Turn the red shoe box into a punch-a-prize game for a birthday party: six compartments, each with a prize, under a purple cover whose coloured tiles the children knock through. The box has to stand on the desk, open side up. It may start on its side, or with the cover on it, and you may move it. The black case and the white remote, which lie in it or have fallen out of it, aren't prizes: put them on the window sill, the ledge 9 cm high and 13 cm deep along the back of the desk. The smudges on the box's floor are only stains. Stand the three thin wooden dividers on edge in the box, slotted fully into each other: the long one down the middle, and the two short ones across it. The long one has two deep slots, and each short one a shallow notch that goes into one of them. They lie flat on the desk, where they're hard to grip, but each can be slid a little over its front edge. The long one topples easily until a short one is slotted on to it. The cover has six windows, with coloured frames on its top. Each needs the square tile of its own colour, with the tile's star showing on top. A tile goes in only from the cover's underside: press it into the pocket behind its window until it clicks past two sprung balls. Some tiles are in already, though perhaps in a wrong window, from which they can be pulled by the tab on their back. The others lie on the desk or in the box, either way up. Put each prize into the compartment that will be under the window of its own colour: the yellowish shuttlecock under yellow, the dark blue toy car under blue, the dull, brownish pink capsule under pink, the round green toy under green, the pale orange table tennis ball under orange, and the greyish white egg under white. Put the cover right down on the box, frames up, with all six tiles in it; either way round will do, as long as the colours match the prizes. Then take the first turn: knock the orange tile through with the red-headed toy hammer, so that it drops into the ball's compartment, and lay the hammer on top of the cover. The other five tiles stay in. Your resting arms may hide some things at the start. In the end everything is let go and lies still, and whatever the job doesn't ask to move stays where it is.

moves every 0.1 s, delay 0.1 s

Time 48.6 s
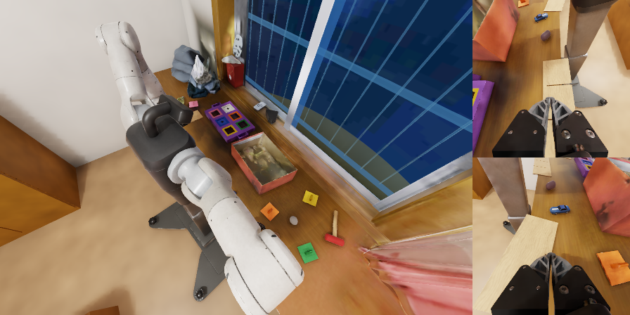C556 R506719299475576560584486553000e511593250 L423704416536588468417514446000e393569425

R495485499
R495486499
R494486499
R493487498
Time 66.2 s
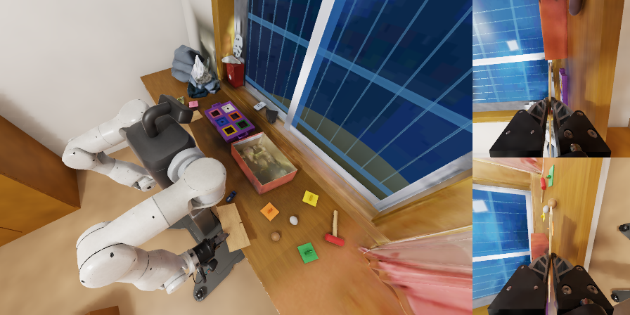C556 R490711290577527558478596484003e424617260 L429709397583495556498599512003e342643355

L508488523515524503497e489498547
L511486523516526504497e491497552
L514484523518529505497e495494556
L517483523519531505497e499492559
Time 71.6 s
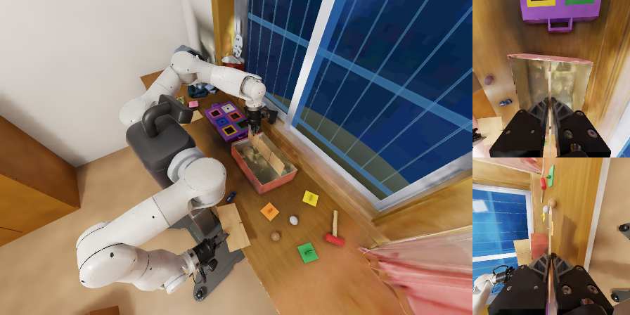C556 R490711290577527558478596484003e424617260 L526681410511598482587500550003e444601434

L501502496503501502497
L500506499
L500508500
L499507499
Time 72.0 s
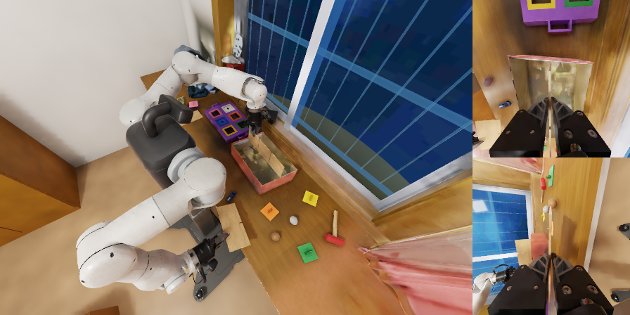C556 R490711290577527558478596484003e424617260 L526682409509598485587500550003e446601433

L499504499
L499502500
L499502500
L499502500
L499502500
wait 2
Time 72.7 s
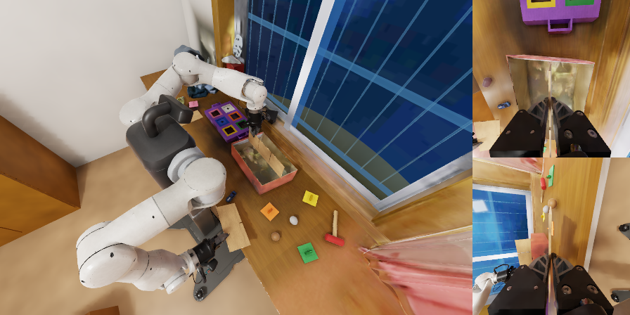C556 R490711290577527558478596484003e424617260 L526683409509598485587500549003e446601433

hold
hold
L500511499
L500522499
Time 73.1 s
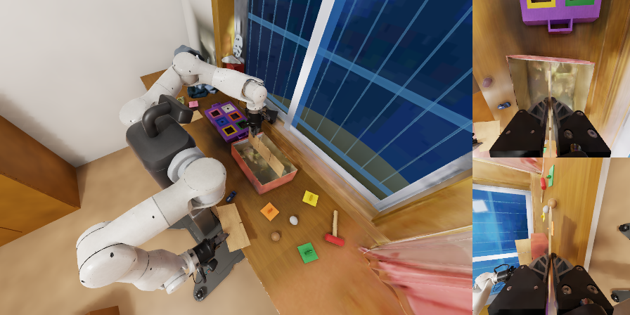C556 R490711290577527558478596484003e424617260 L526684409509598485587500549003e446602433

L499532499
L499533499
L499527499
L500523499
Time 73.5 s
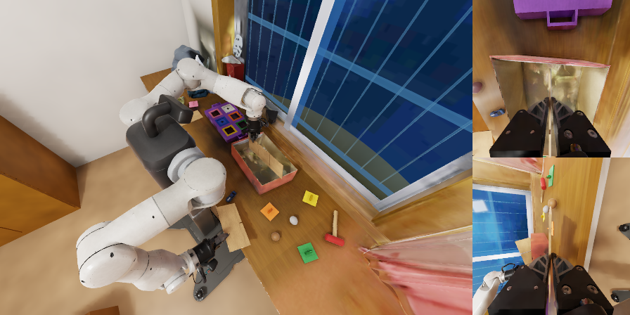C556 R490711290577527558478596484003e424617260 L526696409509598485587500549003e448608433

L500520500
L500518500
L500514500
L500511500
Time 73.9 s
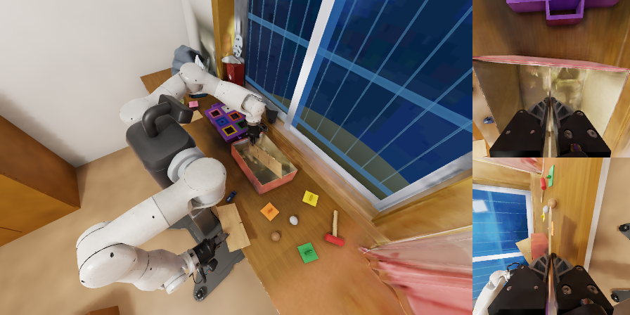C556 R490711290577527558478596484003e424617260 L526704409508598485587500549003e449612433

L500507500
L500509500
L499512499
L499514499
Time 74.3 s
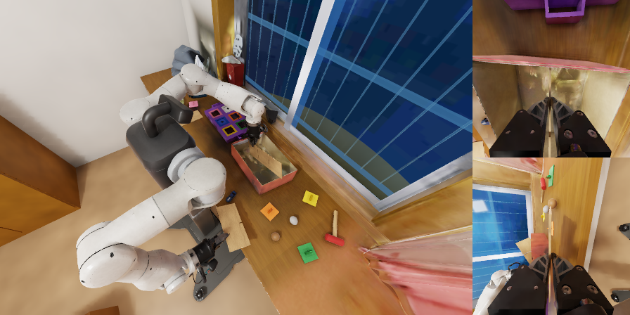C556 R490711290577527558478596484003e424617260 L526705409509598484587500550003e449613433

L498517499
L497518498
L497518498
L496518498
L496518498
L496518498
L496517498
L496517498
L496517498
L496517498
L496517498
L496517498
L496517498
L496517498
L496517498
L496503498
L496489498
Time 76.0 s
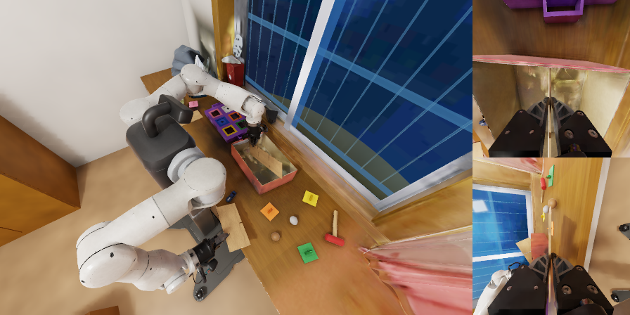C556 R490711290577527558478596484003e424617260 L527705409510598485587499550004e449613433

L496466498
L501444501
L504436502
L502438501
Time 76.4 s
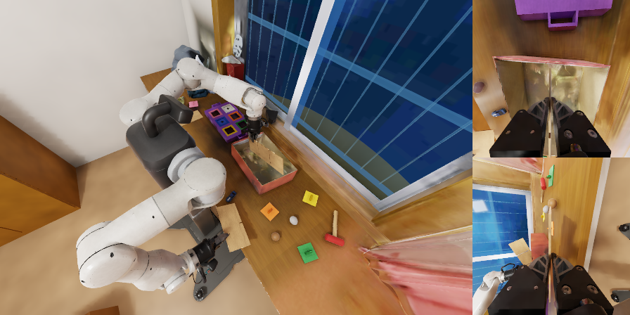C556 R490711290577527558478596484003e424617260 L526688409508599485587501549003e447605433

L501463501
L502487501
hold
hold
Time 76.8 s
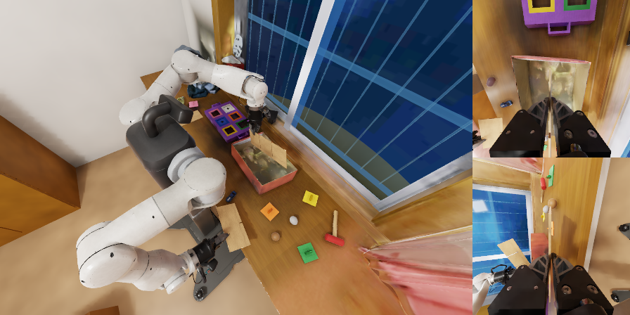C556 R490711290577527558478596484003e424617260 L526679409508599485587500549003e446598431

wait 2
L500497501505500503497
L500496501511500506497
L501494501515500507497
L501493503517500508497
L501492503518500509497
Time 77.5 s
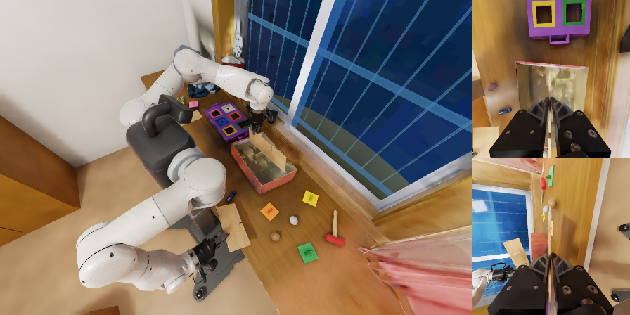C556 R490711290577527558478596484003e424617260 L525678409497600504587500549003e453594422

L502492503518500509497
L502495504510500505497e514488471
L502497502503500501497e504492487
L501497505
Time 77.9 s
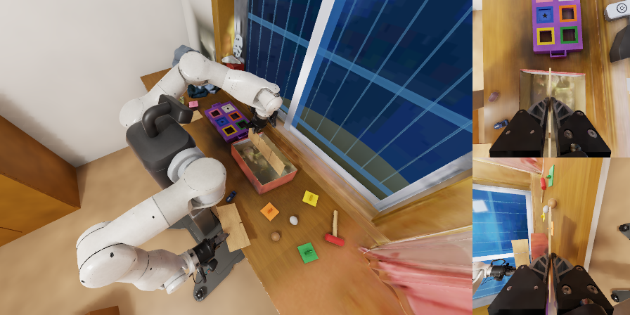C556 R490711290577527558478596484003e424617260 L525676409489598518587501549003e460590412

hold
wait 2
L500506502499500498497
L500513504497500497497
L498511502497500499497
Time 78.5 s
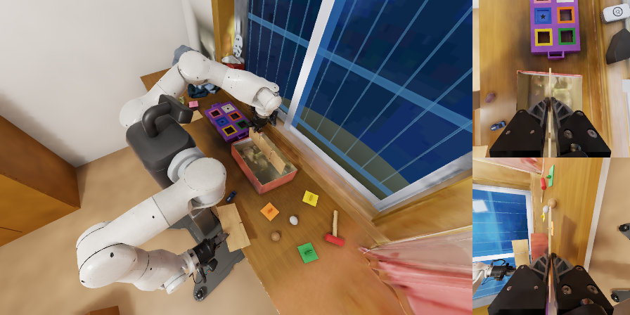C556 R490711290577527558478596484003e424617260 L526677411491598518587499549003e459590413

L499509499
L500510498e504499494
L499509498e503498493
L499503503
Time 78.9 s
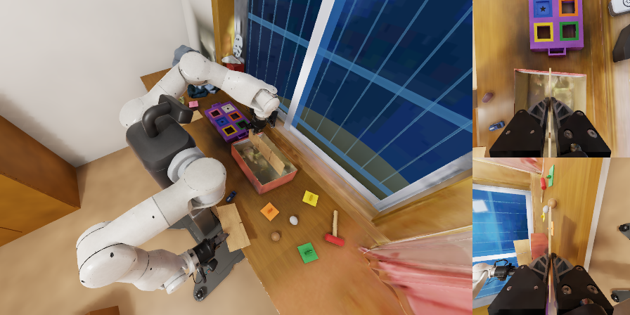C556 R490711290577527558478596484003e424617260 L526681411492598516587499549003e459591414

L498502504
L499504502501500501497
L499506500502500502497
L500508498
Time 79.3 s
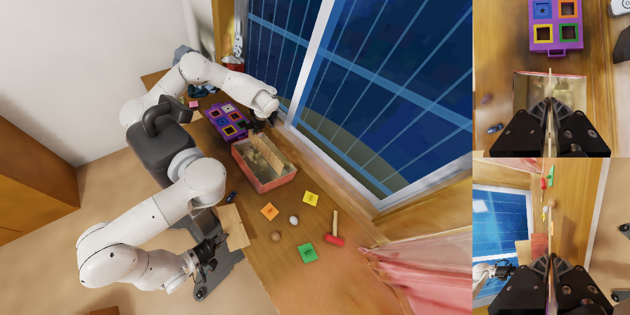C556 R490711290577527558478596484003e424617260 L525682412491598517587499549003e460591413

L501508499502500501497
L501506500e505500492
L500503499e503498493
hold
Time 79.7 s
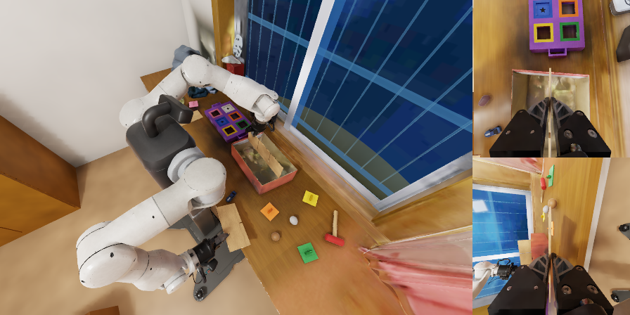C556 R490711290577527558478596484003e424617260 L525685411490598519587500549003e462592411

hold
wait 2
L500504500
L501507499
L500513498
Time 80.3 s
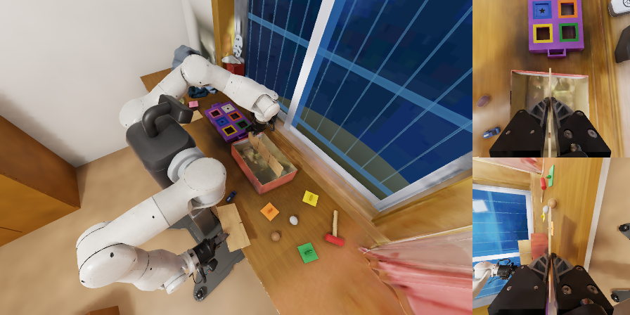C556 R490711290577527558478596484003e424617260 L526685411490598520587499549003e462592410

L501517499
L500524500
L500527500
L499525500
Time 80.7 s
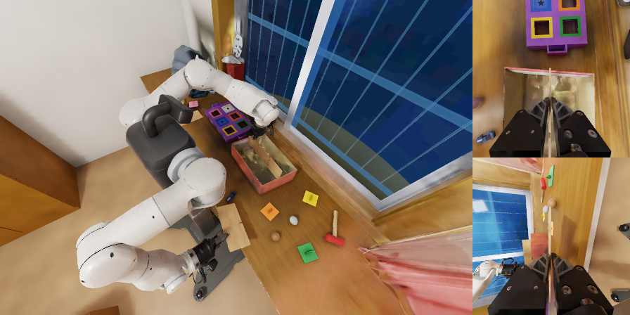C556 R490711290577527558478596484003e424617260 L526693411490598519587499549003e463596411

L500514500
L500511500
L501512501
L500513500
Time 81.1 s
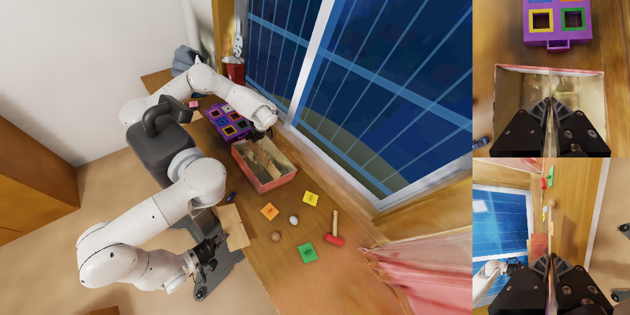C556 R490711290577527558478596484003e424617260 L526699410490598519587500549003e465600412

L500510501
L500508501
L500508501
L501508501
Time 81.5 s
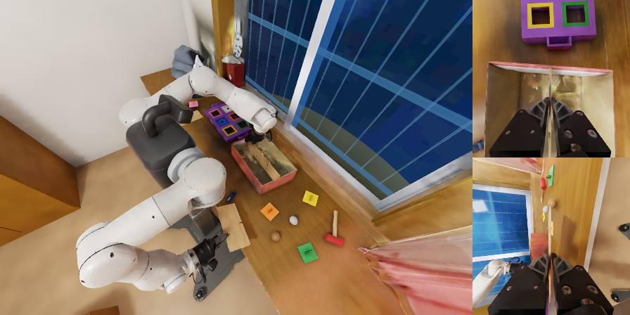C556 R490711290577527558478596484003e424617260 L526704410490598519587500549003e466603412

L500508501
L500506501
L500503501
hold
